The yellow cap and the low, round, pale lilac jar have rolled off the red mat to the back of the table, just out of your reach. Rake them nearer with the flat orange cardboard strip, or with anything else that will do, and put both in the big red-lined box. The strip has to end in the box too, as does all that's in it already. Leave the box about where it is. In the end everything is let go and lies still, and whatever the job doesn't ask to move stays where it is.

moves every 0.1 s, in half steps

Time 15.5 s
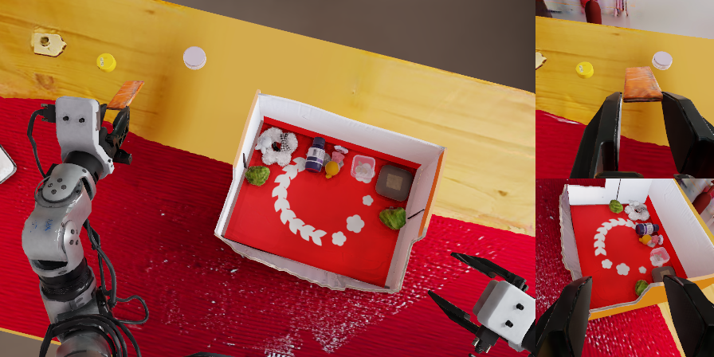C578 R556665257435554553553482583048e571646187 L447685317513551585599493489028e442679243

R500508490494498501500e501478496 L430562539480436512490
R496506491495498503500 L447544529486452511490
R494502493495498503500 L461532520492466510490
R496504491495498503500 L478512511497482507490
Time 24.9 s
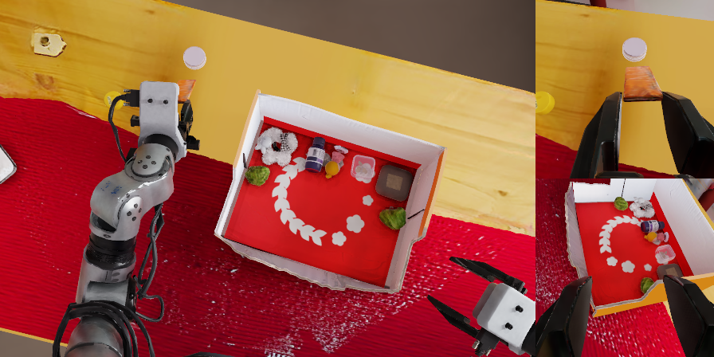C578 R556666256434555552553485584048e571644187 L468693322508559581600500490028e449678249

L498496502
hold
hold
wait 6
L503502516502500500490
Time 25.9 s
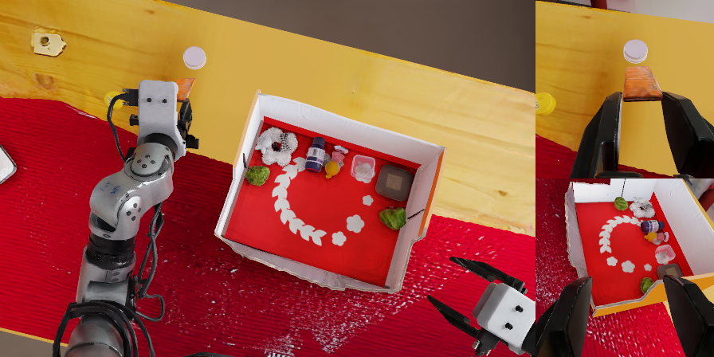C578 R556666256434555552553485584048e571644187 L468692322508558581600499491028e449677249

L505506534504500499490
L507514564504502501490
L503520585507500503490
L501526586505498503490
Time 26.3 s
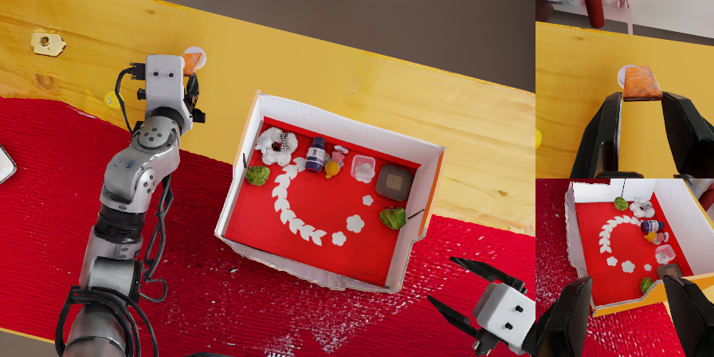C578 R556666256434555552553485584048e571644187 L470693334509554583599498490028e452672255

L499532574505498503490
L498534549
L496536531
L497534515
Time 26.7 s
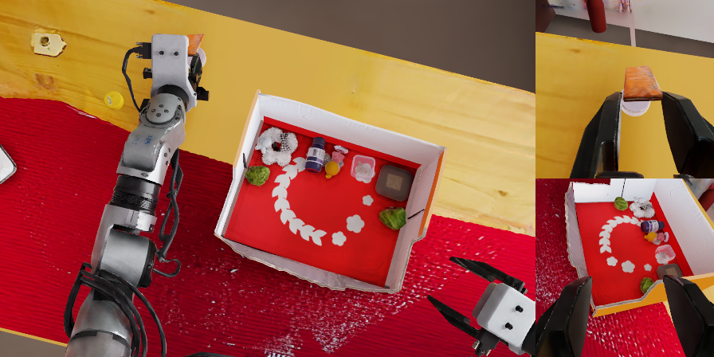C578 R556666256434555552553485584048e571644187 L470698343508553584600499491028e457665260

L499532506
L498528502
L500522502
L499512496
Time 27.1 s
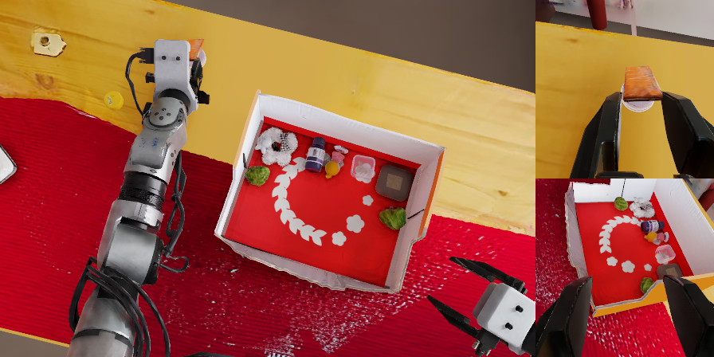C578 R556666256434555552553485584048e571644187 L470703344508554584600499491028e459664261

L500506488
L501498475498502502490
L499494467494502501490
L502492459492502500490
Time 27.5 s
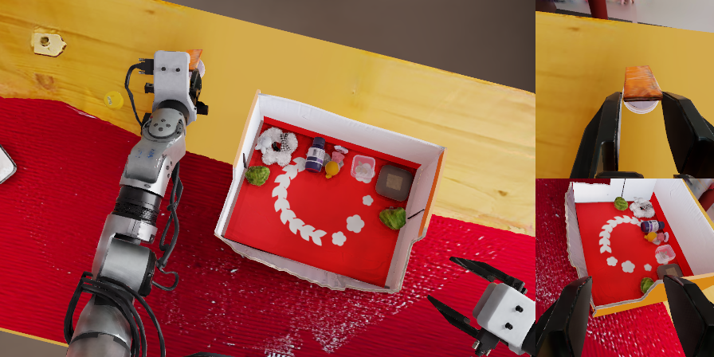C578 R556666256434555552553485584048e571644187 L469704339507555583600501491028e456670257

L501488455492502500490
L500488451494502499490
L500490449494502499490
L501490453494500499490
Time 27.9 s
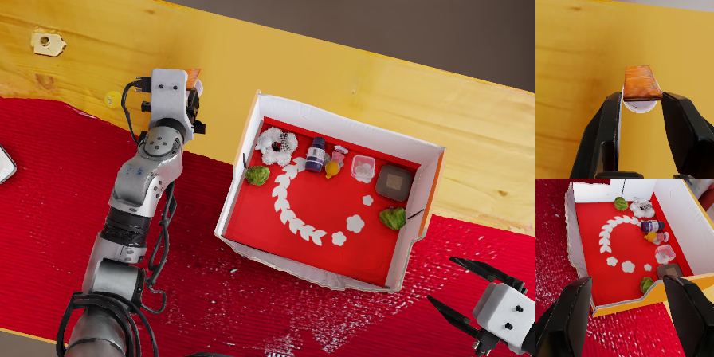C578 R556666256434555552553485584048e571644187 L469704330507559580600501491028e451675252

L499490457494500499490
L499492467
L501496473496502499490
L503482483
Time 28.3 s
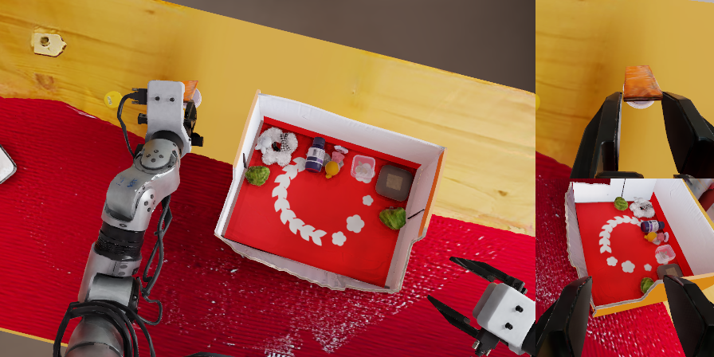C578 R556666256434555552553485584048e571644187 L468702325507561579600501491028e450678249

L502468489e509498504
L499462467e508510490
L493462444
L489470427
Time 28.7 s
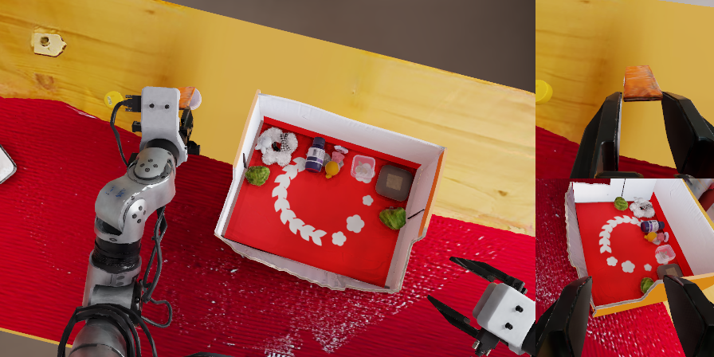C578 R556666256434555552553485584048e571644187 L467696319507561579600500491028e451680247

L497478423
L498484439
L499488455
L499496476
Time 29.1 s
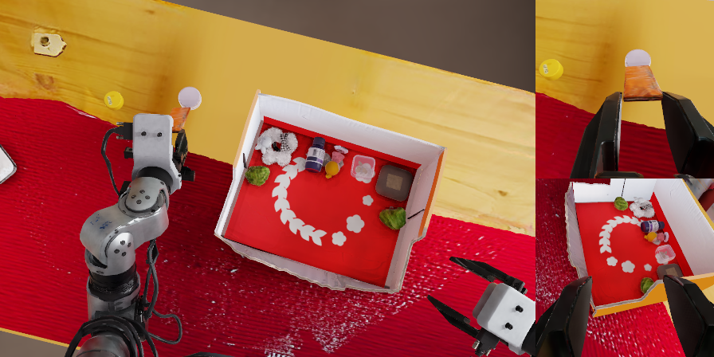C578 R556666256434555552553485584048e571644187 L466693309507561579600500492028e452683242

L503502485e491502494
L503506493
L505506495
L507508494
